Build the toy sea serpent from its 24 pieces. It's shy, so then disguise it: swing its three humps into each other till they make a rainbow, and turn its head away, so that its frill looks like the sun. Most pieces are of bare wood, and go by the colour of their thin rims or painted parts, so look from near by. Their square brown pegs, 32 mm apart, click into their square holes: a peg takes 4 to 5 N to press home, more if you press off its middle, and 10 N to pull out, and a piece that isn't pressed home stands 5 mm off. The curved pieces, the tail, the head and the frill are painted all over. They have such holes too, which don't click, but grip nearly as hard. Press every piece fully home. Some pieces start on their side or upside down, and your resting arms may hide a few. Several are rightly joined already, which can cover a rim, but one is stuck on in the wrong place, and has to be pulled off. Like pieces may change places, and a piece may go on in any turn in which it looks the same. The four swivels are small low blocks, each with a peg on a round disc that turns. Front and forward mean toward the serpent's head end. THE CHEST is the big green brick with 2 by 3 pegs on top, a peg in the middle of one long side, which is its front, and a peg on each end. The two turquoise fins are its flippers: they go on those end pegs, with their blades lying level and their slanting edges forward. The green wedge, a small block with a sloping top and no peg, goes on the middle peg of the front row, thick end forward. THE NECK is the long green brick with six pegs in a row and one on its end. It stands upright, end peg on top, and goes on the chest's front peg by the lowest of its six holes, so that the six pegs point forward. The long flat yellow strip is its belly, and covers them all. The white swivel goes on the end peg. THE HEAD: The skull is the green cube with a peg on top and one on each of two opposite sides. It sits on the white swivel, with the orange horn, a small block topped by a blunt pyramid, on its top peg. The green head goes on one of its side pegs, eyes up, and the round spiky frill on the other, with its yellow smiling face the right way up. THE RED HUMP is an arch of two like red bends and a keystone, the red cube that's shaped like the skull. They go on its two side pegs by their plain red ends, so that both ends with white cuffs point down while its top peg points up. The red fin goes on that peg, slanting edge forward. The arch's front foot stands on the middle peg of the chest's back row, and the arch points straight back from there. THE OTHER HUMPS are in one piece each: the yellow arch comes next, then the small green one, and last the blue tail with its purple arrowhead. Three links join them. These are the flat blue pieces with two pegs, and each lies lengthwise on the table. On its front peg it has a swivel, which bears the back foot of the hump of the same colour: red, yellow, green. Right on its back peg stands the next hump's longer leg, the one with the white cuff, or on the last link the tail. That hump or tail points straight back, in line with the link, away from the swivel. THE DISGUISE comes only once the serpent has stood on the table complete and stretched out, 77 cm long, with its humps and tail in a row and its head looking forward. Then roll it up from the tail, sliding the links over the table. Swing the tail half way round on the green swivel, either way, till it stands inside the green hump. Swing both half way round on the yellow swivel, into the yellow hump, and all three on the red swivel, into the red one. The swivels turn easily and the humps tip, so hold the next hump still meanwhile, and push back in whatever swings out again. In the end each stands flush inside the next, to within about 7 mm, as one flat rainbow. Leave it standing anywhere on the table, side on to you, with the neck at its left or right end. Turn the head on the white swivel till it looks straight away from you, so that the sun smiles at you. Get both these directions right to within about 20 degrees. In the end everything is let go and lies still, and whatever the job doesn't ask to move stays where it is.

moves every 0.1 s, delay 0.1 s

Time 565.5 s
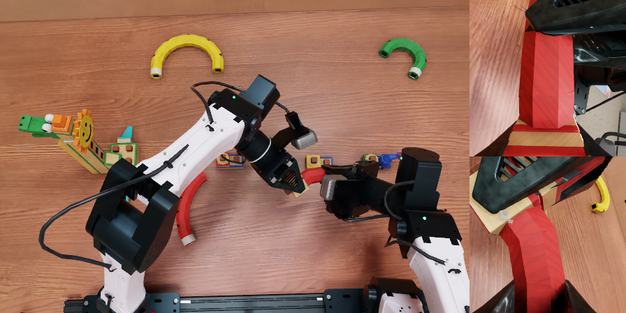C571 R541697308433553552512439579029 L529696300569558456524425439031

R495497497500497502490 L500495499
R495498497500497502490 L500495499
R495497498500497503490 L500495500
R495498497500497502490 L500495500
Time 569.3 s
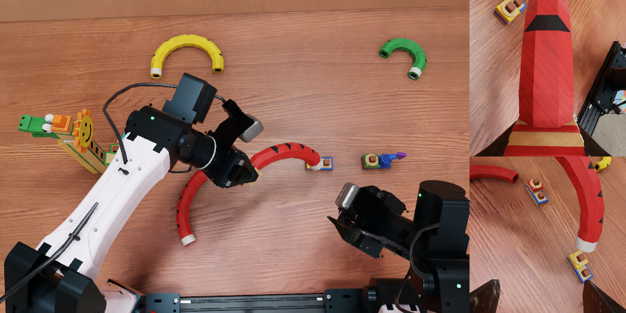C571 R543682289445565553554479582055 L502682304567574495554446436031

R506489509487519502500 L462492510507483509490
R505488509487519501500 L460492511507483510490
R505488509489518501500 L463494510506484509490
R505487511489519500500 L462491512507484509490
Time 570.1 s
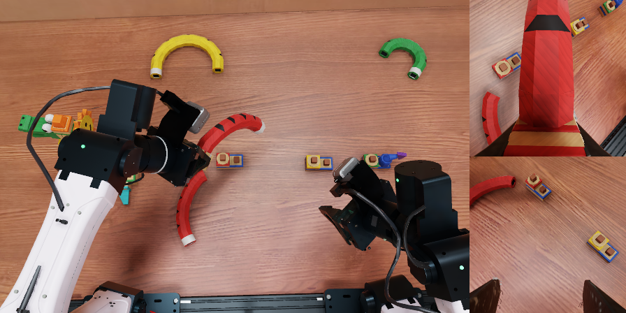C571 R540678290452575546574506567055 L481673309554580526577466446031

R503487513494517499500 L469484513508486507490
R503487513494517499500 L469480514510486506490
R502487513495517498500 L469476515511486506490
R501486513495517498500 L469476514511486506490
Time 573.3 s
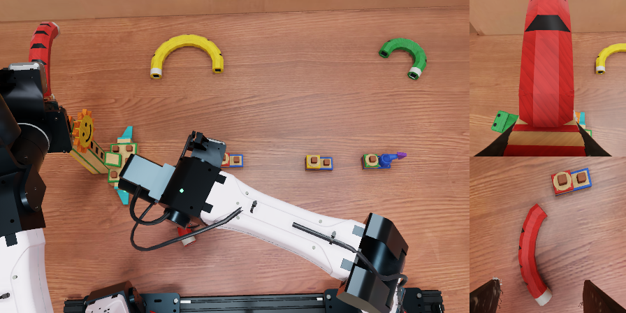C571 R480691299500593536597510476055 L422646322481559579598514513031

R477517506511506495500 L490499505501495501490
R473522503511505494500 L489499505501495501490
R480519504511505494500 L489499504501495501490
R482521504511504495500 L489499504501495501490
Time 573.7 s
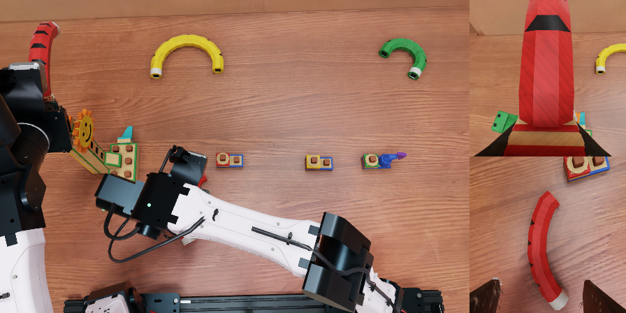C571 R472699296505592538596506472055 L422646322481559579598514513031

R482522505512504495500 L489499504501495501490
R479527503512504495500 L489499504501495502490
R483523505511503495500 L489499504501495502490
R493522508510502495500 L490499504500495501490
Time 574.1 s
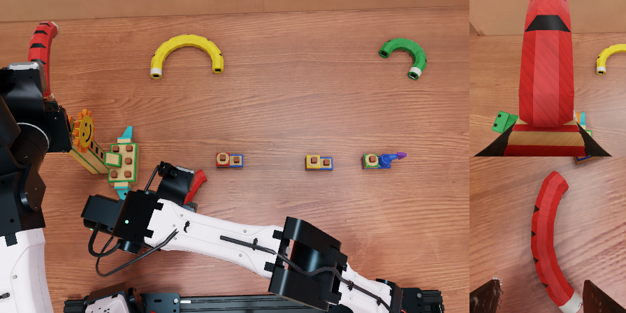C571 R467708293511591540595502470055 L422646322481558579598514513031

R498517513510502496500 L490499504500495501490
R502518514509501495500 L490499504500495501490
R508523512508501492500 L490499504500495501490
R510525511507500491500 L490499504501495501490
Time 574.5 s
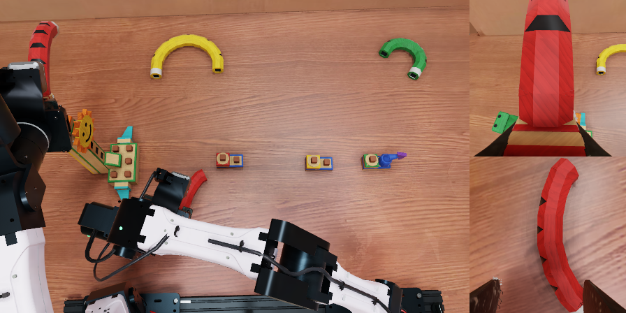C571 R465714293511590541595503469055 L422646322481558579598514513031

R510522511507500492500 L490499504501495501490
R509517512508500492500 L491499504501495501490
R507509512508500494500 L490499504500495501490
R505504512508500495500 L490499504500495501490
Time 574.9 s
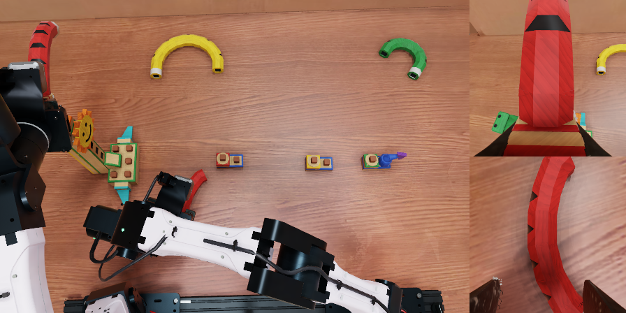C571 R466717293513590541595501468055 L422646322481558579598514513031

R505500512508500496500 L490499504501495501490
R504498512508500497500 L491498504501495501490
R504498512508500497500 L491498504501495501490
R504498512508500496500 L490498504501495501490
R504497512508500496500 L491498504501495501490
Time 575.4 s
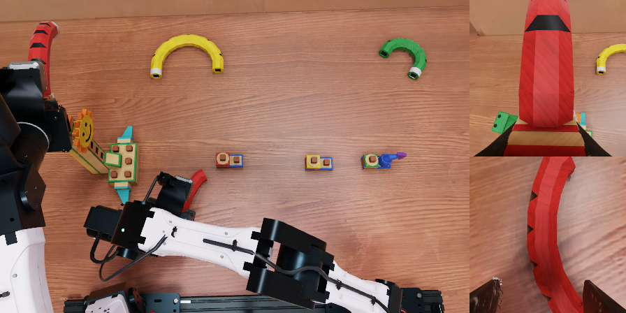C571 R466718293513590541595501468055 L422646322481559579598514513031

R504497512508500497500 L491498503501495501490
R503497512509500497500 L491499504501495501490
R504497512508500496500 L491499504501495501490
R504497512508500496500 L490498503501495501490
R504497512508500497500 L491498503501495501490
R503497513509500497500 L491499504501496501490
R504497512508500496500 L491498504501495501490
R504497512508500496500 L491498503501495501490
R504497512508500497500 L490498503501495501490
R503497513508500497500 L491498504501495501490
R504497512508500496500 L491498504501496501490
R507505521512500494500 L495499502500498501490
R510513531516500493500 L500500500500500500490
R512524532514500491500
R517530531511500489500
R515525525509499489500 L498499501
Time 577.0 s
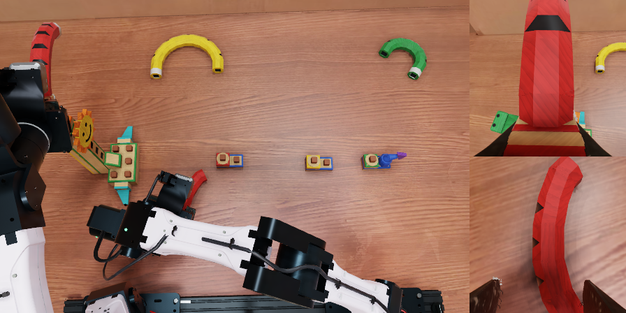C571 R466721297513588546595503468055 L422647322482559579598514512031

R515523522508499490500 L497499501
R512520521508498492500 L497499500
R512518521507498492500 L497499500
R514518521507499491500 L497499500
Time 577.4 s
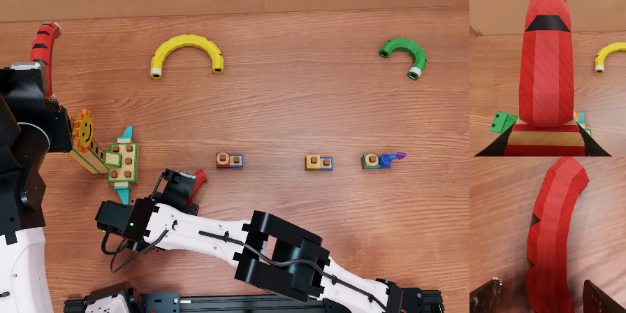C571 R467727300514587547595503468055 L422647322482559579598514512031

R513517520507499491500 L497499501
R512514517507499492500 L497499501
R512511516507499492500 L497499501
R511508516507499493500 L496499500
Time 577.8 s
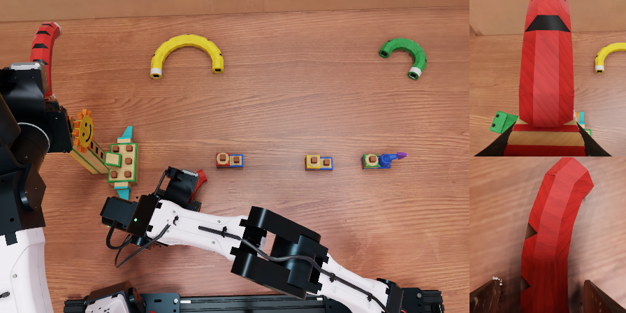C571 R468730302514587547595502468055 L422647322482559579598514512031

R509506513505499494500 L496499500
R507505509503499495500 L497499501
R505504506502499497500 L497499501
R504503505501499497500 L497499501
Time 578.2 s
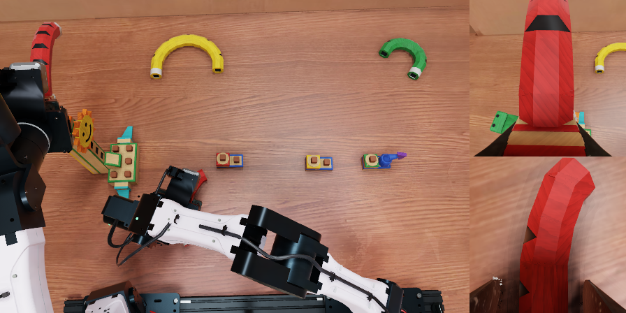C571 R468731302514588546595502468055 L422647322482559579598514512031

R505502506502499497500 L497499501
R505501508503499496500 L497499501
R506500510505499496500 L497499500
R506499511505499496500 L497499500
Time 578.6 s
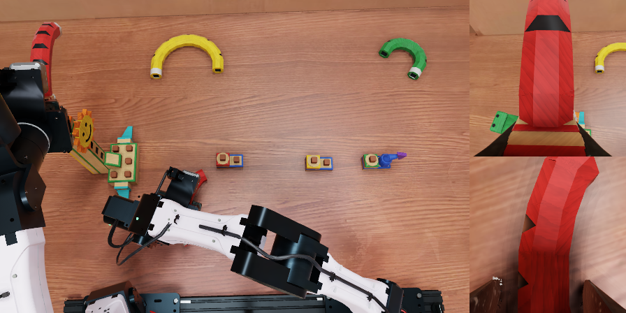C571 R467731301513589543595502468055 L422647322482559579598514512031

R506499511505499496500 L497499500
R506499511506499496500 L497499501
R506499512506499496500 L497499501
R507499512506499495500 L497499501
R507499512506499495500 L498499501
R507498512506499496500 L498499501
R506499512506499496500 L498499501
R507499512506499495500 L498499501
R507498512506500496500 L498499501
R509497515508500494500 L497499501
R511496519510500493500 L497499500
R511495521512499492500 L498499501
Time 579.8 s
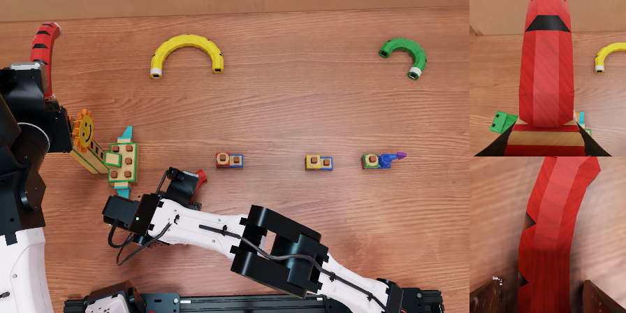C571 R467732301512589543595502468055 L422647322482559579598514512031

R512494523513499492500 L498499501
R511495521511499492500 L498499501
R511497518510500493500 L498499501
R508498514507500494500 L498499501
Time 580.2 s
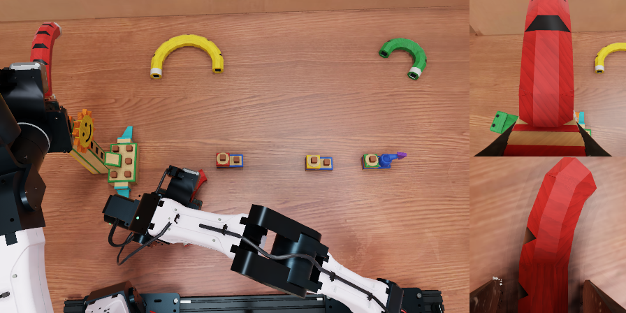C571 R468731303514587547595502469055 L422647322482559579598514512031

R506500510505500495500 L498499501
R504501507504500497500 L497499501
R502502505502500498500 L497499500
R502502504502500498500 L498499501
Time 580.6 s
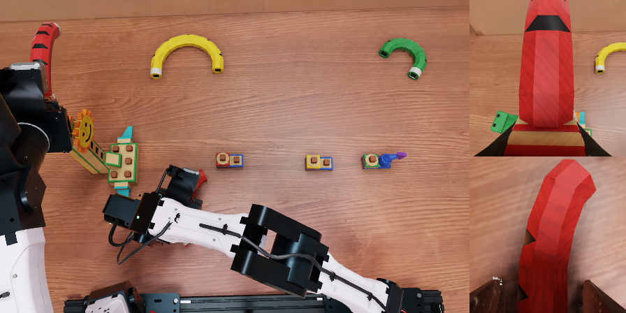C571 R468731302514588546595502469055 L422647322482559579598514512031

R503501505503500498500
R504500507504500497500
R505499508505500497500
R505499509505500497500
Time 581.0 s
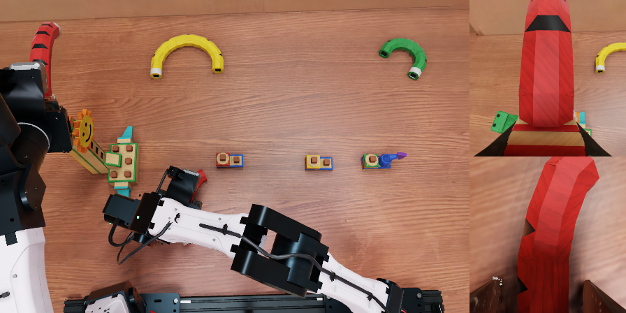C571 R468731301513589543595502469055 L422647322482559579598514512031

R505499509505500496500
R505499509506500496500
R505498510506500496500
R505498510506500496500
R505498510506500496500
R505498510506500497500
R504498510506500497500
R505498509506500496500
R505498509506500496500
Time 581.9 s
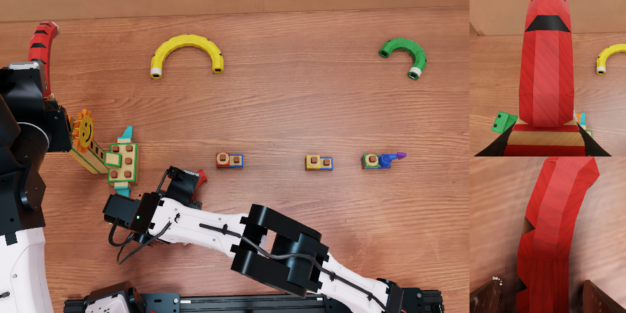C571 R468732301513589543595502469055 L422646322481558579598514513031

R507496514509500495500
R508494519512499494500
R509493521514499493500
R510493521514499492500
R509495518511499493500
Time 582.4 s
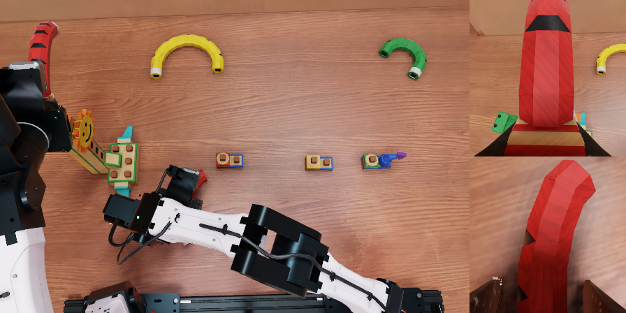C571 R468730303514587547595501469055 L422646322481558579598514513031

R508496515509499494500
R506500509505499496500
R504501506503500497500
R503503503501500498500
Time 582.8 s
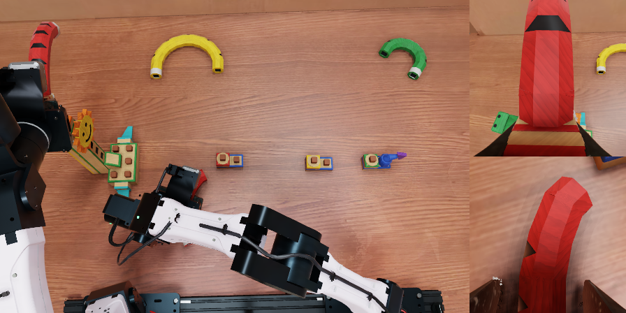C571 R469730304515585550595501469055 L422647322481559579598514513031

R502504500499500499500
R501505499498500499500
R501504499499500499500
R502503502
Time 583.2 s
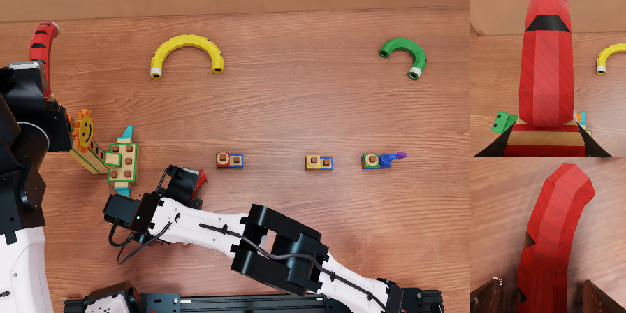C571 R468731303514588546595501469055 L422647322481559579598514513031

R503501504
R503501505503500498500
R503500506503500498500
R504500506503500498500
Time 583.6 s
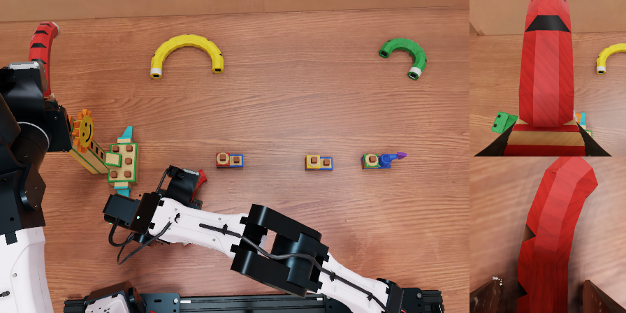C571 R468731302513588545595501469055 L422647322481559579598514513031

R504500506503500498500
R504500506504500497500
R504500507504500497500
R504499507504500497500
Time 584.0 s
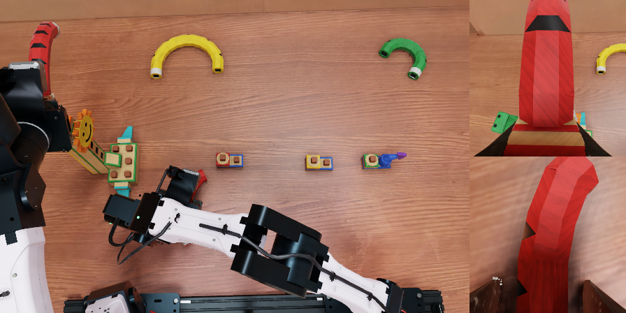C571 R468731302513589544595501469055 L422647322481559579598514513031

R504499507504500497500
R504500507504500498500
R503499507504500498500
R504500507504500497500
R506499511507501496500
R509498516510501494500
R510497518512501493500
R511496520513501492500
R509498517511501493500
R508500514509501494500
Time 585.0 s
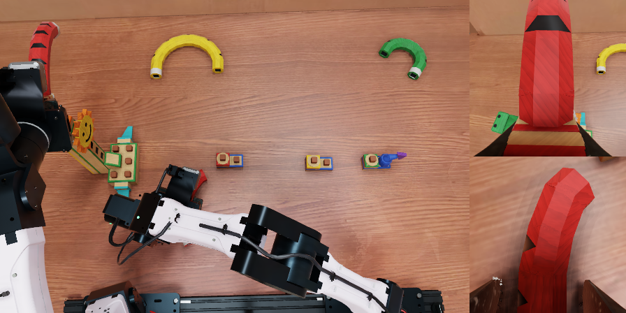C571 R469730304515586549595501469055 L422647322481559579598514513031

R505502510506501496500
R503503506503500498500
R501504503501500499500
R502505500499500499500
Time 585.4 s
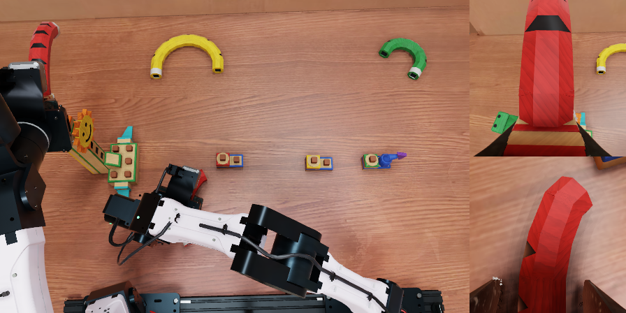C571 R469730304515585550595501469055 L422647322481559579598514513031

R501505498498500500500
R501504500
R502502502
R503501504
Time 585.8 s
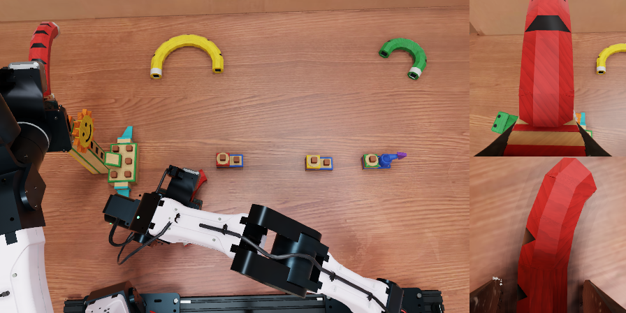C571 R468731302514588546595501469055 L422647322481559579598514513031

R503501505503500498500
R503500505503500498500
R504500506503500498500
R504500506503500497500
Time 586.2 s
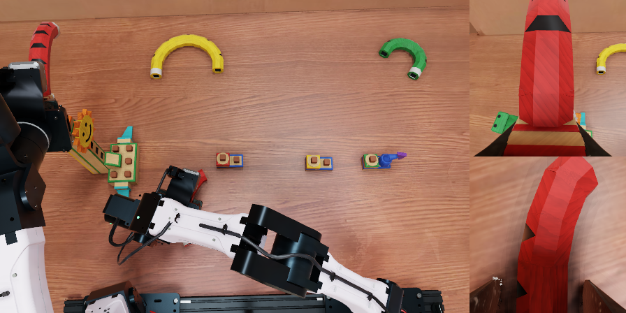C571 R468731302513588545595501469055 L422647322481559579598514513031

R504500506504500497500
R504499507504500498500
R503499507504500498500
R504500507504500497500
R504500507504500497500
R504499507504500497500
R504499507504500497500
R504499507504500498460
R503499507504500498460
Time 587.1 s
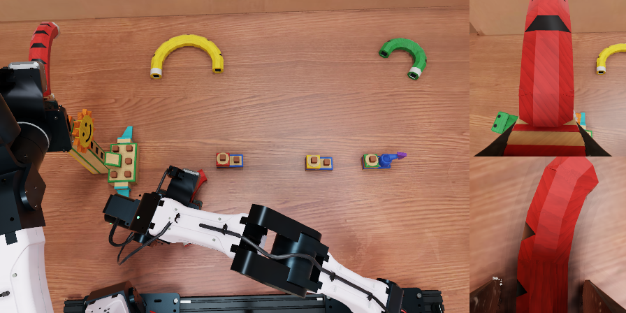C571 R468731302513589545595501469045 L422647322481559579598514513031

R504499507504500497465
R504499507504500497470
R503499507504500498470
R503499507504500498470
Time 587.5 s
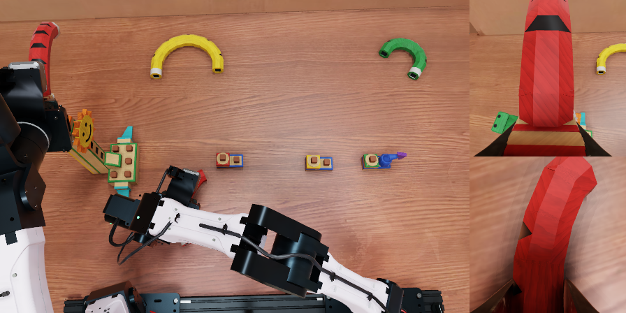C571 R468731302513589545595501469031 L422647322481559579598514513031

R504499507504500497490
R504499507504500497490
R503499507504500498490
R503499507504500498490
R504499507504500497490
R504499507504500497490
R503499507504500498490
R503499507504500498490
R504499507504500497490
R504499507504500497490
R503499507504500498490
R503499507504500498490
R504500507504500497490
R500486508505501499490 L508504502498502498490
R497473509505500501490 L516508504496504495490
R492460511506500504490 L523513505494505493490
R485447514508500508490 L527516505492506492490
R497446510510497509490 L534518505491508490490
R513449506511493509490 L540520504490509488490
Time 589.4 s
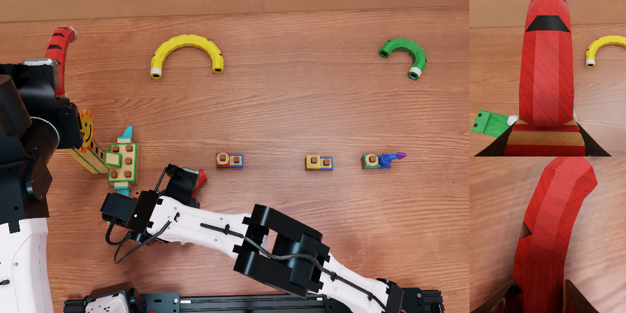C571 R468727301513589544595501469031 L427650324487564576599510508031

R526460502510491504490 L540519504491509487490
R532471501511489502490 L542520503490509486490
R532479502513488503490 L544521503490509486490
R532480503513488502490 L543520502490509486490
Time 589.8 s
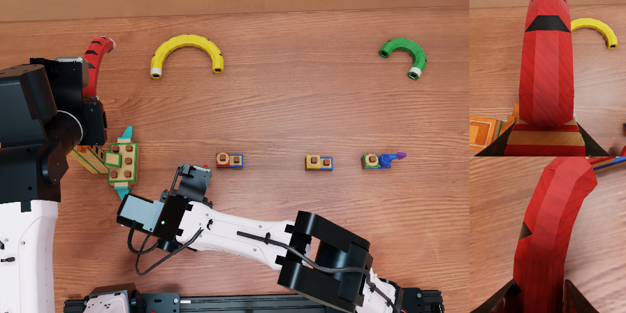C571 R474718299499587549596514477031 L438656326501572569600500499031

R533477503514488502490 L543521502489510486490
R532476504515487503490 L544521501489510485490
R532479504514489502490 L543520501489510486490
R533479504514489502490 L545520500489510486490
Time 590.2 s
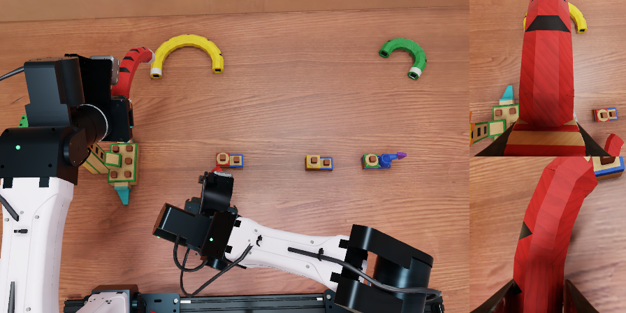C571 R484714296482581555597525494031 L452663328518578559598486489031

R533481504514488503490 L546521499488510485490
R532482503513489502490 L544519498489510486490
R531483502512488502490 L545519499488510485490
R531484500512488503490 L547519499488511485490
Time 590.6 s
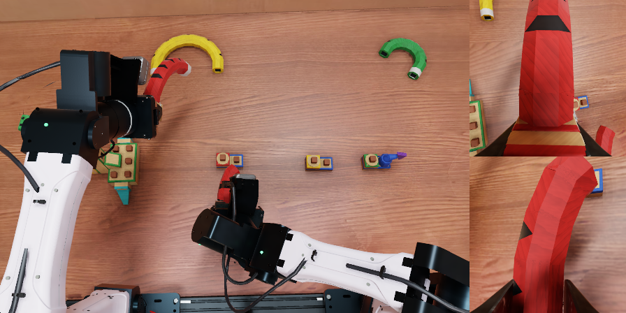C571 R492710295470575560594532506031 L462669329530581550595475484031

R530485499511488503490 L545518499489510486490
R529485499512488503490 L546518499489511485490
R529485500512487504490 L546517499489511485490
R528487500511488503490 L544517498489511485490
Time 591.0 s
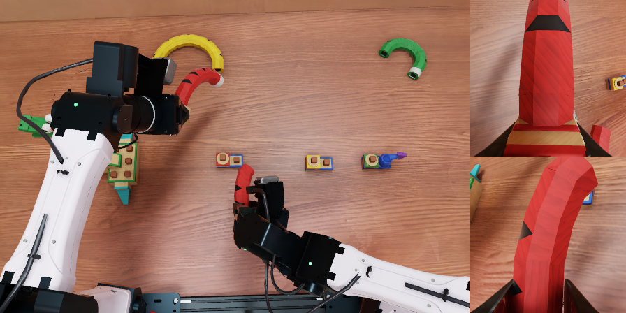C571 R502706294457566561589540520031 L474675331543582538590462479031

R521484512509491502490 L546517497488511485490
R513482523508493501490 L547516497488511484490
R509482527507494500490 L545515496488511485490
R505491515505495498490 L546516495487511485490
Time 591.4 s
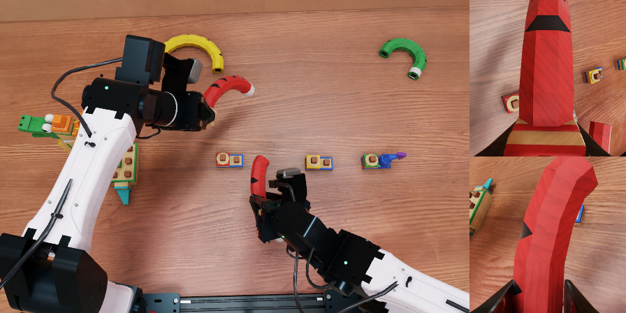C571 R509702298450560562586543528031 L486682332556579524583449475031

R501495506504495498490 L547516495487511484490
R500496503504497498490 L545514495488511485490
R501496505504499498490 L545515493487511484490
R502496506504501498490 L546515494487512484490
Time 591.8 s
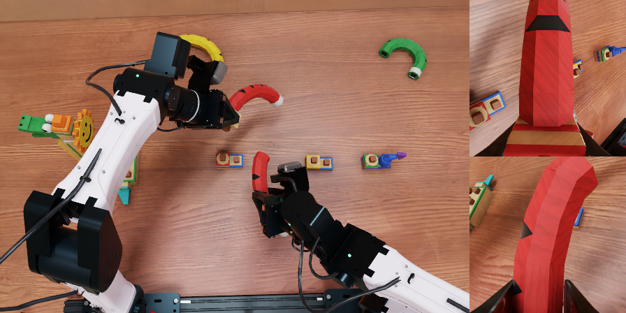C571 R510702299447561559585542533031 L498688334566574511574438475031

R503496506504501499490 L544513493487511484490
R503496506504502499490 L545514492486512484490
R503496506504502499490 L546514492486512484490
R503496506503502499490 L544512493487511484490
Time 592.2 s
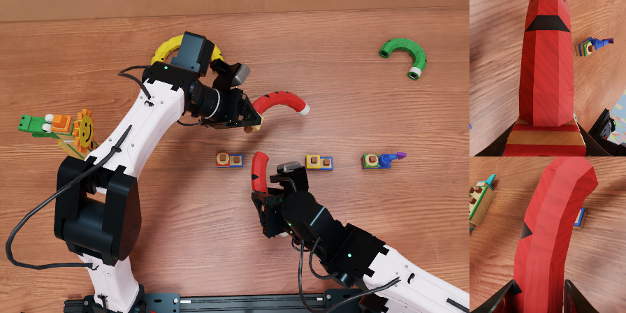C571 R510702299446560559584542534031 L511695336576565495562426476031

R504497506503502499490 L531512481487509487490
R503496506503502499490 L518509473488508489490
R503496506504502498490 L511507470489507491490
R503496506504502498490 L508511468488506493490
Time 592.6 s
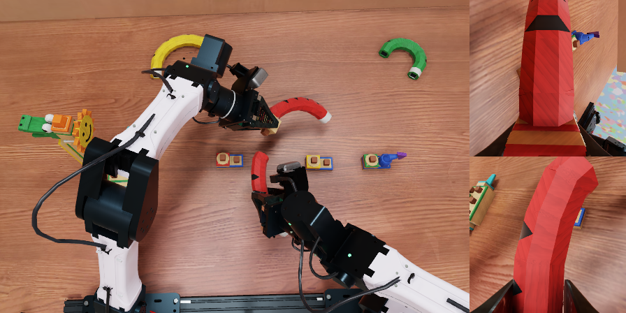C571 R510702299446560559584542534031 L518698334580558487555420477031

R503496506504502498490 L507511471490505494490
R504496506504502498490 L507504477493505494490
R504496506504502499490 L506497482495504495490
R503497506503502499490 L506493486496504495490
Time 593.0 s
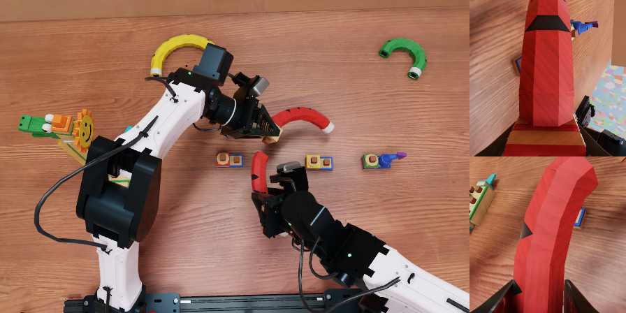C571 R510702299446560559584541534031 L518701331581555483552417480031

R503497506503503499490 L506491487497504495490
R504497505503503499490 L506489488498504495490
R504497506503503499490 L507486490499504495490
R504497505503502499490 L507486490500503495490
R503497505503502499490 L507487490500503495490
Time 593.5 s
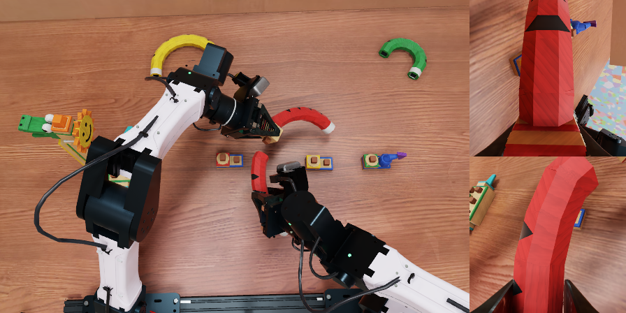C571 R510702299446560559584541534031 L519700331582555483552417480031

R503497505503502499490 L506488489499504495490
R504497505503503499490 L506489488498503495490
R504497505503503499490 L506488488499504495490
R503497505503502499490 L506489488499504495490
R503497505503502499490 L506489488499503495490
R503497505503502499490 L506489488499503495490
R503497505503502499490 L506489488498504495490
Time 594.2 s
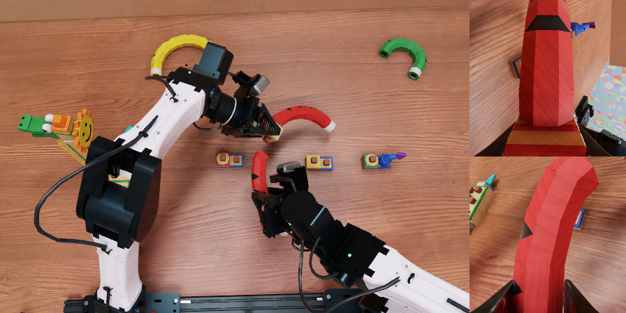C571 R510702299446560559584541534031 L519700332582555483551417479031

R503497505503502499490 L505489487498504496490
R503498505502502499490 L505489487498504495490
R503498504 L506489488499503495490
R502498503 L506489488499503495490
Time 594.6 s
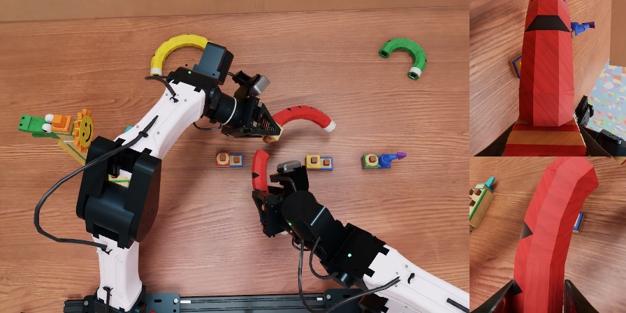C571 R510702300447560560585540534031 L519700331582555483552417479031

R501499502 L506489488498504495490
R501498502 L505489487498504496490
R501499502 L505489487498503495490
R501498502 L506489488499503495490
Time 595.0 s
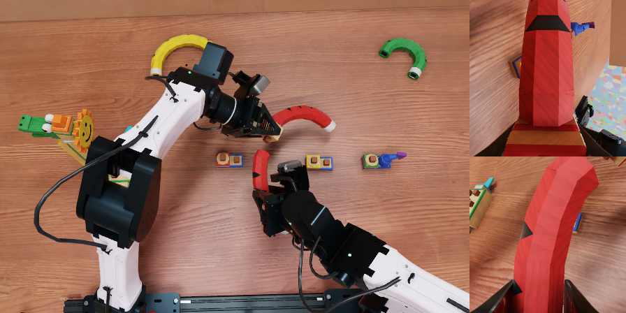C571 R510702300448560561585540534031 L519700331582555483552417479031

R501499502 L506489488498504495490
R501499502 L505489487498504496490
R501499501 L505489487498503496490
R501499501 L506489488499503495490
